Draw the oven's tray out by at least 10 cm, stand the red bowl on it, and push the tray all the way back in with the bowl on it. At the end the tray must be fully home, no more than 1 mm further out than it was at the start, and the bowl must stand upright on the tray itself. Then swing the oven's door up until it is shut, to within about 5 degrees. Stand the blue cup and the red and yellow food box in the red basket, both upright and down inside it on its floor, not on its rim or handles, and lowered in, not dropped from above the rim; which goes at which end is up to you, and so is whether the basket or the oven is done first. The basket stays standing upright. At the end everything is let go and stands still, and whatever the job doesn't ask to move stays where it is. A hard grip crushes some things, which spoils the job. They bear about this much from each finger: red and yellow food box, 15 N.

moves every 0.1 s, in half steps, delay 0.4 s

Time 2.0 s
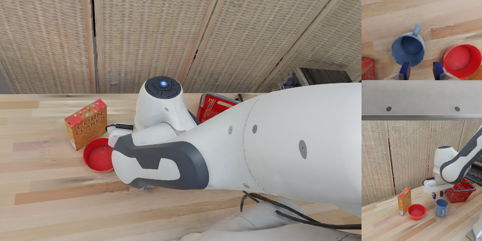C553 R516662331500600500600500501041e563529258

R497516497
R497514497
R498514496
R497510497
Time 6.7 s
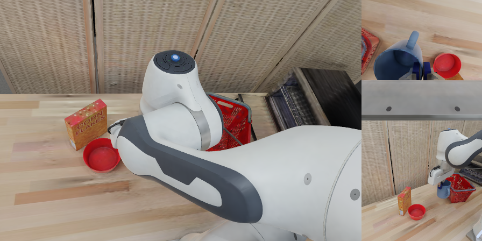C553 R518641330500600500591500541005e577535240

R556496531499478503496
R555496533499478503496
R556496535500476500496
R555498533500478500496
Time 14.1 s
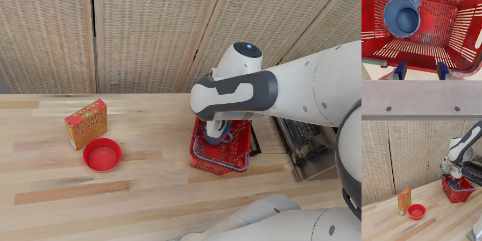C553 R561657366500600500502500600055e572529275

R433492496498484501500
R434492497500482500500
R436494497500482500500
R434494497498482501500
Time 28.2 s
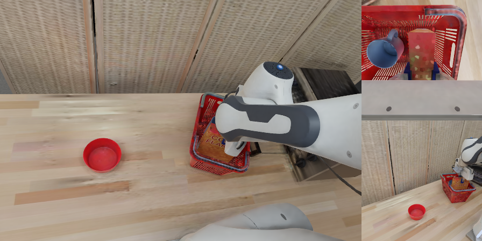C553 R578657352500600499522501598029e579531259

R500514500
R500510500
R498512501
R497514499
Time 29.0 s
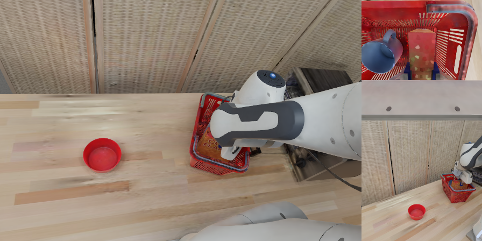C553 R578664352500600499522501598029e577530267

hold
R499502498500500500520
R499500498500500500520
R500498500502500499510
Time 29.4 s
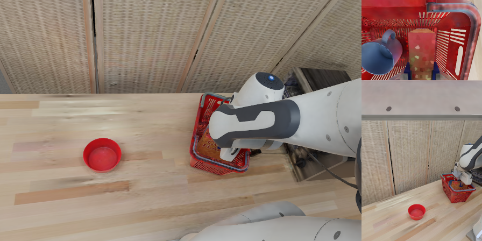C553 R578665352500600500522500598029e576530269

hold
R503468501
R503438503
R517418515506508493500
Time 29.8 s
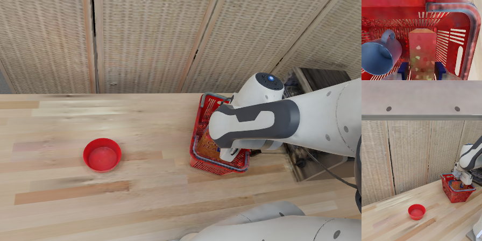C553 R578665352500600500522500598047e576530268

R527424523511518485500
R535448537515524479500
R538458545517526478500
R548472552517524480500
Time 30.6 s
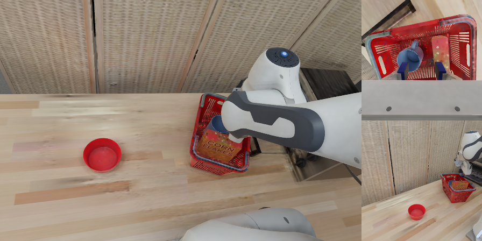C553 R586646361514598511539484591048e576531255

R538496538511516485500
R531502539510516487500
R538496545517520484500
R535498537513514486500
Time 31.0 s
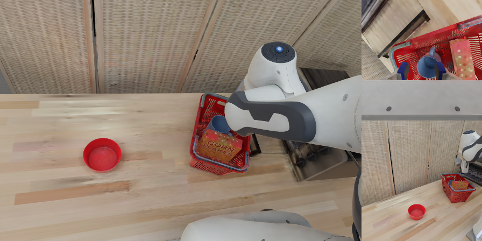C553 R594644370527595518549471582048e572529262

R530504540512516486500
R539496547515522483500
R538496538511516485500
R531504539512514486500
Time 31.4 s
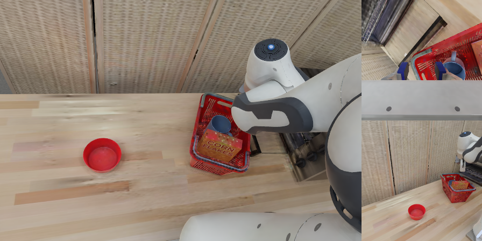C553 R602643378539589522555458572048e570529272

R538496545515520485500
R536496539512516486500
R530504541510516487500
R538496545516520482500
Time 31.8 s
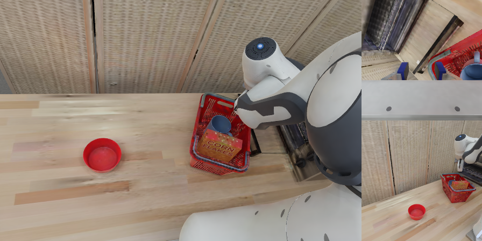C553 R608644386550583524559447561048e569530282

R534496540513514484500
R530504540512514486500
R538496543515522485500
R532494541512516486500
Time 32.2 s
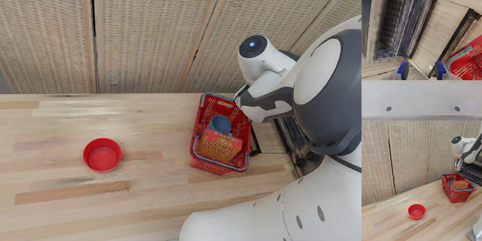C553 R616643394561575524561436547048e569532290

R529506542510516487500
R539500542515522485500
R534496540512514486500
R529506542512514486500
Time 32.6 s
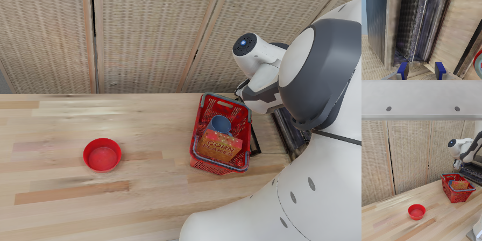C553 R623643402572566522558426533048e569535300

R541502541516522482500
R534502540511516485500
R526520541504504494500
R535518537
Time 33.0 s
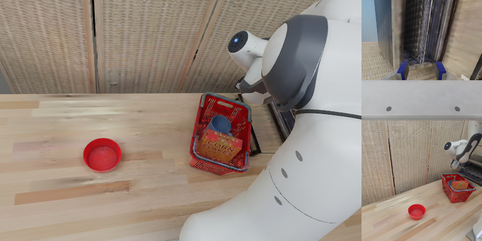C553 R630644410580558518555419519048e569540310

R544520547502502499500
R532546534
R517560519
R515562509
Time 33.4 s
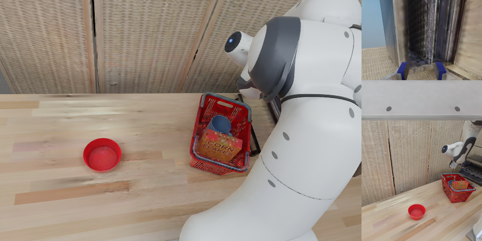C553 R637646418585550514549414509048e568547319

R532550510
R540538512
R537532511
R530524509
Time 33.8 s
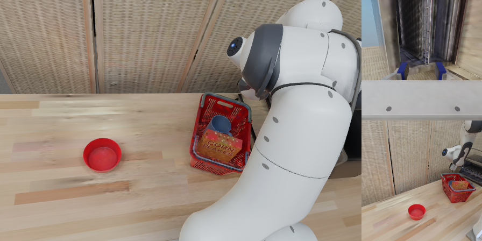C553 R642656423586550513549414509048e571555328

R525516507
R520510507
R519508505
R516506506
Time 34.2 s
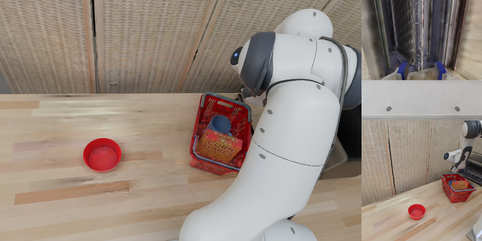C553 R649664424586550513549414509048e574561333

R515506505
R510504504
R510504504
R513504505
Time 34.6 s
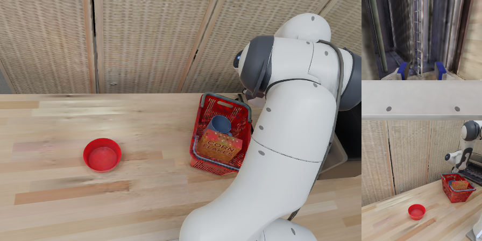C553 R653667425586550513549413508048e575564334

R517506504
R512504504
R503500503
R500498504
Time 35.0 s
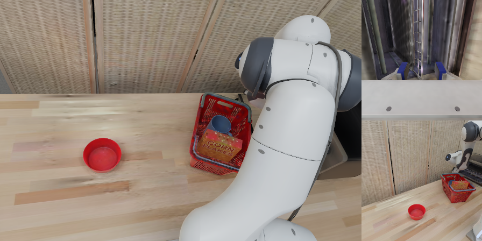C553 R655668425586550513549413508048e576565335

hold
hold
hold
R500500500500500500492
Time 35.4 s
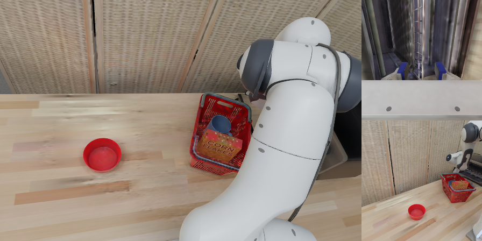C553 R657668426586550513549413508048e577566336

R500500500500500500492
R500500500500500500485
R500500500500500500485
R500500500500500500485
R500500500500500500485
R500500500500500500486
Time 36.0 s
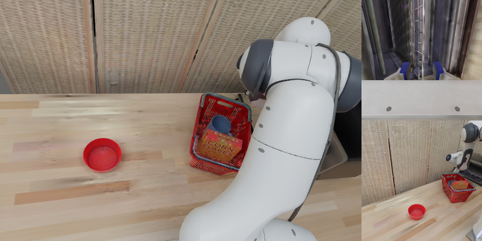C553 R657668426586550513549413508038e577566336

R500500500500500500489
R500500500500500500492
R502498499500500500494
R502498499500500500495
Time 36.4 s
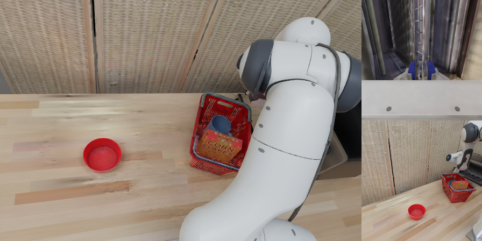C553 R657668426586550513549413508014e577566336

R502498499500500500495
R477498497
R451498492
R426498488
R418498487
R447498492
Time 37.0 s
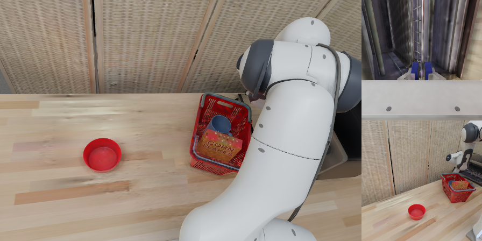C553 R657669426585550513550414508008e577566336

R450498490
R444498491
R443498489
R450498490
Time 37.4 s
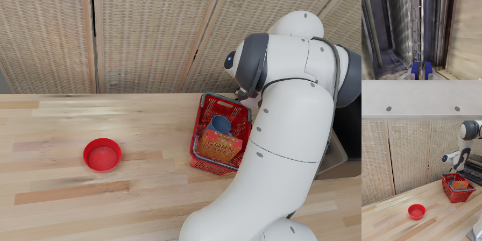C553 R644669424585550513549413508008e571562334

R465498493
R465498493
R465498493
R474498494
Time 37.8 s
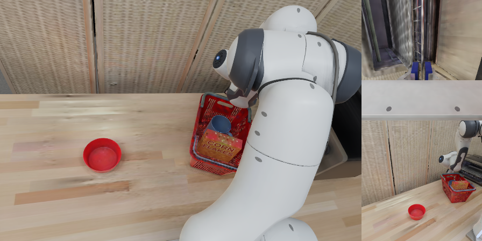C553 R634669422585550514549413508008e567560332

R481498495
R483498496
R481498495
R481498495
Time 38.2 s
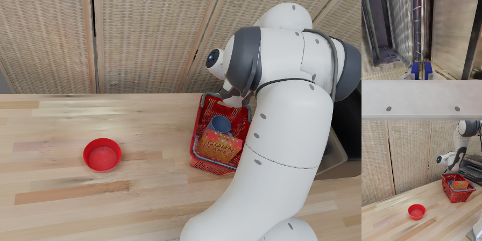C553 R627668421585550514549413508008e565558331

R481498495
R485498495
R490498498
R495498498
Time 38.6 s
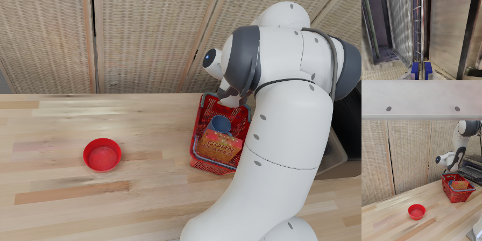C553 R625668421585550514549413508008e564558331

R495498498
R497498497
R497498497
R497498497
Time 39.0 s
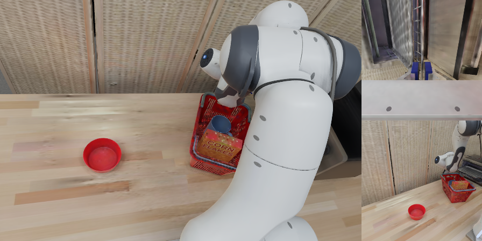C553 R623668421585550514549413508008e563557331

hold
hold
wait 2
R502498499500500500533
R502498499500500500533
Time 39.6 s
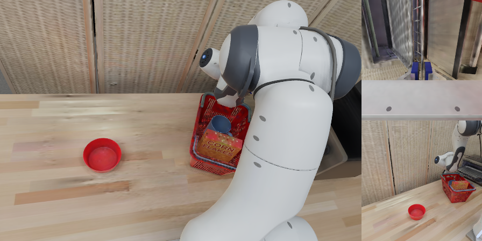C553 R622668421585550514550414508008e563557330

R498502501503500501522
R494510502
R474486505501500502500
R452460509500500506500
R448426500496500521500
R461412490492500534500
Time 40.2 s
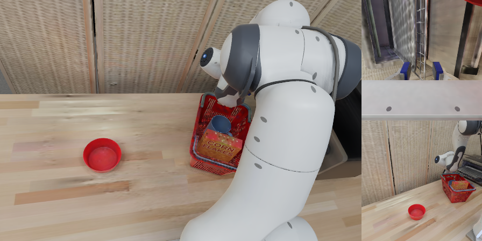C553 R622668420586550513549413508039e563556329

R464434476493500535500
R449470467493498531500
R433498463494498526500
R438492465496500526500
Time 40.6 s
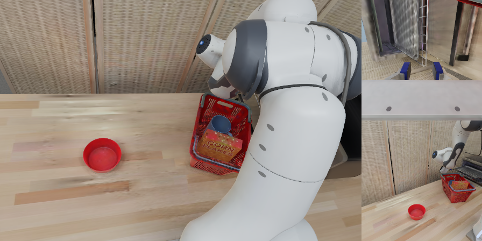C553 R613658421580558513558419509039e562551324

R445488462496500526500
R441498462496500526500
R438502465496500526500
R440500465496498526500
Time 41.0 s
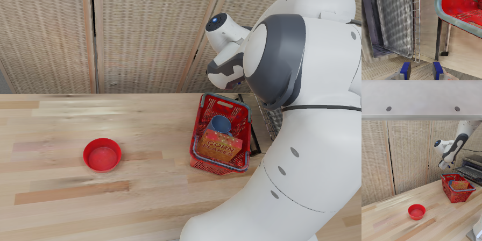C553 R602650415565575511574434513039e564542313

R440500465496498526500
R439500463496500528500
R439500463495500528500
R441500464496498526500
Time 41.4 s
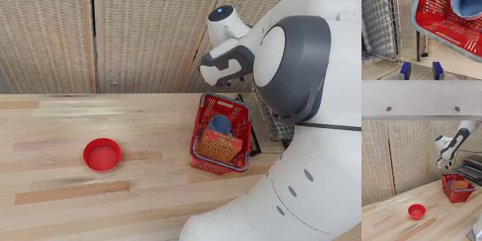C553 R589650408550586508585449515039e564537305

R441498464498498520500
R438500465498500516500
R437500464497500514500
R440500465499500507500
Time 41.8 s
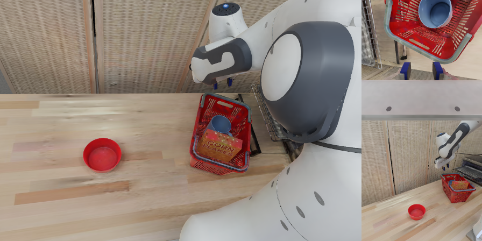C553 R576650400533594505593467517039e563534298

R441498464
R441498464
R441498464
R443500463
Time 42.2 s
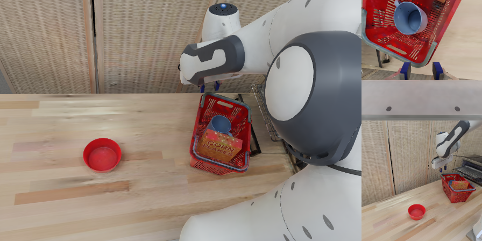C553 R564650393522597504596478518039e562532292

R441500464
R440498465
R442498466
R444498465
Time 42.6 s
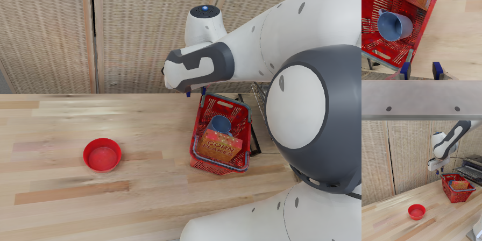C553 R551650386522598504596478518039e560531287

R441500464
R441498464
R441498464
R442498466
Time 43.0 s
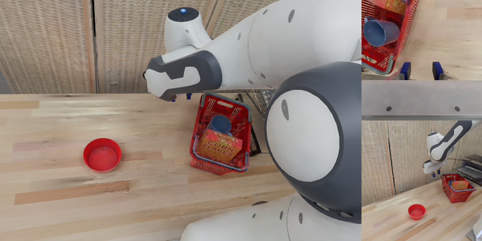C553 R538650379522598504596478518039e558530283

R441500464
R441500464
R441498464
R442498466
